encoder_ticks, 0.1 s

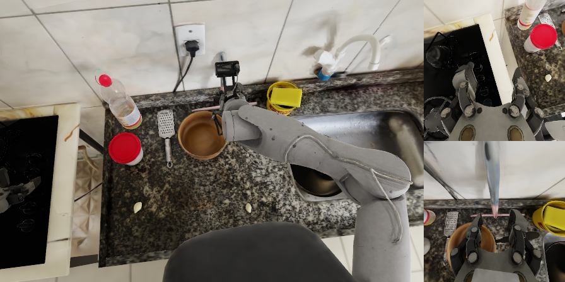R joints -175 65 175 -82 10 57 21, 644 -85 178, 81 2 -58, 1 -100 -3, 57. L joints 62 29 -39 -103 -10 -23 -4, 410 522 210, 74 -20 -64, -26 -97 0, 78. Camera 185 21 908, 36 -4 -93, -12 -99 0
56,2789,4041,1110,2156,2698,2290,57,2755,2373,1607,876,1938,1784,2000,78

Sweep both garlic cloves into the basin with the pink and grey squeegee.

53,2791,4040,1110,2159,2700,2281,58,2755,2375,1608,877,1937,1783,1999,79
